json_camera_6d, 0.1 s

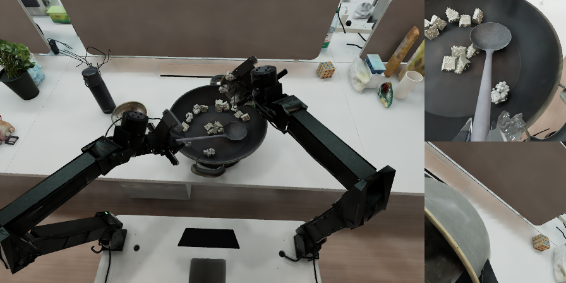R 146 -194 791, 4 -55 83, 78 -51 -38, 5. L -90 0 770, 71 -7 70, 55 67 -49, 15. Camera 855, -2 -56 -83
{"right": {"position": [0.146, -0.194, 0.791], "rotation": [-0.628, -0.663, -0.408, 0.777, -0.506, -0.375], "gripper": 0.005}, "left": {"position": [-0.090, 0.000, 0.770], "rotation": [0.437, -0.737, -0.515, 0.551, 0.672, -0.494], "gripper": 0.015}}

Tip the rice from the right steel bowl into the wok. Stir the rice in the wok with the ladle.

{"right": {"position": [0.144, -0.195, 0.792], "rotation": [-0.626, -0.660, -0.414, 0.779, -0.506, -0.371], "gripper": 0.000}, "left": {"position": [-0.080, -0.004, 0.765], "rotation": [0.403, -0.733, -0.548, 0.519, 0.676, -0.523], "gripper": 0.000}}
